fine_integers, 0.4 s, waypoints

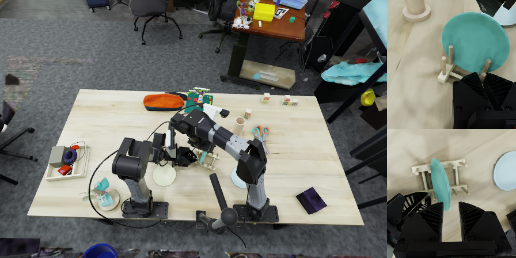R 251 -13 152, 14 -29 -95, -45 -87 20, 24. L 247 36 51, 8 -94 -34, -100 -9 0, 7. Camera -176 46 1004, 53 0 -85, 3 -100 2
25100,-1327,15174,28004,-6408,2931,2418,24689,3555,5107,15362,-14104,10740,659

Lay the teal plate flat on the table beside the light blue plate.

24684,-1767,11372,27748,-6338,2862,2466,24868,4042,4163,15986,-14028,10589,0
